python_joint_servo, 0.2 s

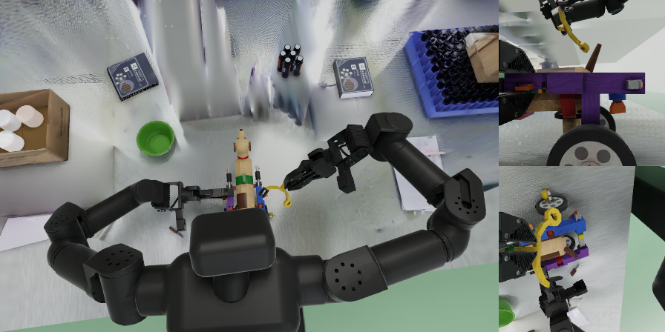R joints -86 -76 101 -101 -13 -65 55, 271 -164 275, -31 69 -66, 27 73 63, 12. L joints -40 55 -81 -93 -66 -33 43, 282 22 134, 1 -100 0, 4 0 -100, 23. Camera 43 -41 1224, 30 -1 -96, -4 -100 -1
right.servo_j([-1.510, -1.325, 1.767, -1.766, -0.233, -1.133, 0.965])
right.gripper.move(0.012)
left.servo_j([-0.693, 0.966, -1.417, -1.623, -1.152, -0.576, 0.752])
left.gripper.move(0.023)

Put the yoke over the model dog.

right.servo_j([-1.470, -1.386, 1.649, -1.812, 0.052, -1.054, 0.547])
right.gripper.move(0.000)
left.gripper.move(0.000)
